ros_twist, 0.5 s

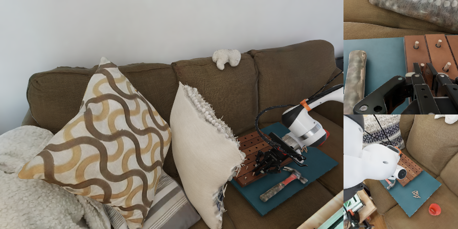R 384 70 87, 1 82 -57, 100 0 1, 15. Camera 1 733 880, 70 -37 -60, -43 -90 5

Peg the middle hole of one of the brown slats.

twist: {linear: {x: 0.002, y: -0.043, z: 0.058}, angular: {x: -0.06, y: -0.04, z: 0.08}}
gripper: {position: 0.013}
